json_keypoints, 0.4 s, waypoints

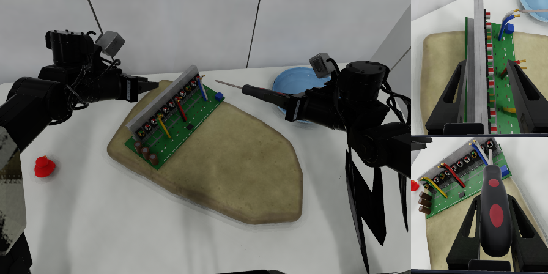R 408 -163 174, 63 69 -36, 50 -71 -50, 26. L 474 106 165, 47 -71 -52, -64 -68 35, 43. Camera 62 6 646, 48 -4 -88, -7 -100 0
{"right": {"points": [332.9, -246.0, 216.5, 396.9, -146.6, 185.4, 420.0, -179.6, 162.2]}, "left": {"points": [417.6, 190.9, 227.6, 453.7, 84.1, 175.8, 494.0, 127.3, 153.4]}}

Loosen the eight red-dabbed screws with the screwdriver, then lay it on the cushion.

{"right": {"points": [332.3, -244.4, 217.2, 402.8, -154.3, 179.6, 412.8, -168.5, 169.7]}, "left": {"points": [418.5, 191.8, 224.3, 453.5, 84.9, 171.5, 494.2, 129.0, 148.3]}}
